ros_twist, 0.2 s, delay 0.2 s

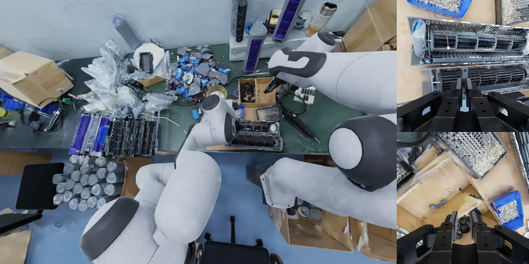R 466 -197 155, -3 32 -95, -78 59 22, 18. L 242 -26 154, -7 -33 -94, -3 -94 33, 5. Camera 47 31 939, 22 18 -96, 4 -98 -17

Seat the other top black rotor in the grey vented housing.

right_twist: {linear: {x: 0.028, y: -0.006, z: -0.020}, angular: {x: -0.08, y: -0.10, z: 0.19}}
right_gripper: {position: 0.018}
left_twist: {linear: {x: -0.023, y: 0.016, z: -0.025}, angular: {x: 0.14, y: -0.01, z: 0.01}}
left_gripper: {position: 0.000}
